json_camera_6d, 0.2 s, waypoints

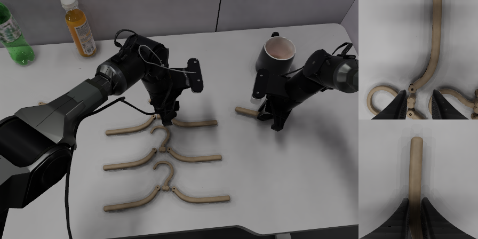R 214 -15 801, -33 38 86, 25 -84 47, 11. L -20 -27 753, 18 40 90, 12 90 -42, 25. Camera 714, 0 -49 -87
{"right": {"position": [0.214, -0.015, 0.801], "rotation": [-0.909, -0.374, -0.185, 0.251, -0.845, 0.473], "gripper": 0.011}, "left": {"position": [-0.020, -0.027, 0.753], "rotation": [0.977, -0.184, -0.109, 0.122, 0.898, -0.423], "gripper": 0.025}}

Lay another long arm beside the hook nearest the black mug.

{"right": {"position": [0.191, -0.037, 0.769], "rotation": [-0.922, -0.333, -0.199, 0.206, -0.855, 0.476], "gripper": 0.000}, "left": {"position": [-0.110, -0.041, 0.763], "rotation": [0.950, -0.310, -0.030, 0.261, 0.843, -0.470], "gripper": 0.026}}
